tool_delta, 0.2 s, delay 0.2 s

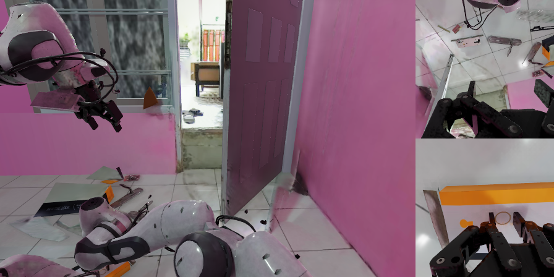R -412 756 624, -12 99 11, -68 0 -73, 33. L -315 188 643, 14 90 41, -95 0 31, 88. Camera 798, 0 32 95, 100 0 0

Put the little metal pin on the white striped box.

R499500495500500500508
